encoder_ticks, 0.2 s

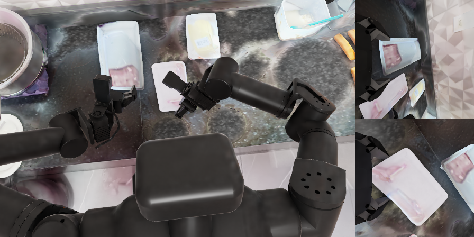R joints -45 -31 69 -100 -80 71 -30, 365 -41 -3, 17 23 -96, 79 -61 -1, 101. L joints 98 117 47 -126 82 -15 49, 423 182 111, 79 -21 -58, -26 -97 0, 100. Camera 100 11 1014, 19 -2 -98, -10 -99 0
1538,1695,2830,906,1138,2856,1710,101,3159,3376,2584,611,2984,1877,2607,100

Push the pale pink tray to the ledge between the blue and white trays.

1505,1730,2833,968,1162,2853,1746,101,3159,3376,2584,611,2984,1877,2607,100
